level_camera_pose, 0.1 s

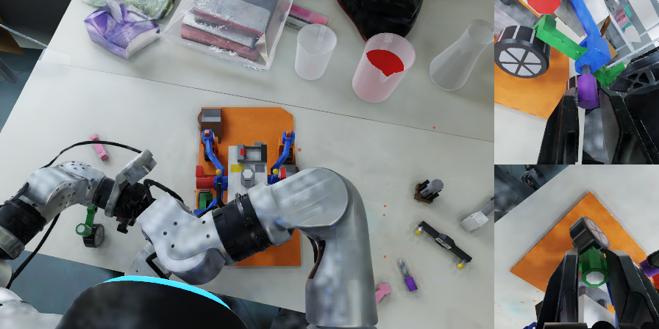R -79 584 97, 5 100 2, -71 2 70, 18. L -115 597 142, 92 24 -30, -4 -72 -69, 13. Camera 682, 0 93 37, 100 0 0
R480646274505600502429502570018 L471649286592524470496428431013

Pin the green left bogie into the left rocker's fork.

R479646274502600502430501571005 L473649286591526469497428431000
